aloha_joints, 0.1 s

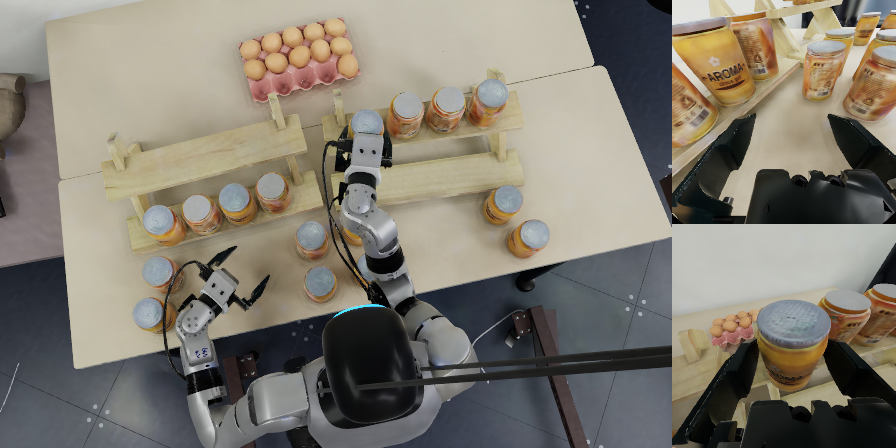R joints -67 11 -8 -5 16 66 -52, 431 -80 201, 92 -25 -29, -27 -96 -3, 64. L joints 1 39 12 -8 -22 3 -53, 257 176 57, 63 -72 -30, -77 -63 -10, 82. Camera 12 48 1270, 24 -4 -97, -17 -99 0
[0.022, 0.674, 0.213, -0.142, -0.385, 0.052, -0.929, 1.00, -1.174, 0.184, -0.133, -0.081, 0.280, 1.147, -0.906, 0.78]

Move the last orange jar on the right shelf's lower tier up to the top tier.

[0.022, 0.674, 0.213, -0.142, -0.385, 0.052, -0.929, 1.00, -1.295, 0.258, -0.156, 0.223, 0.164, 0.891, -1.059, 0.27]
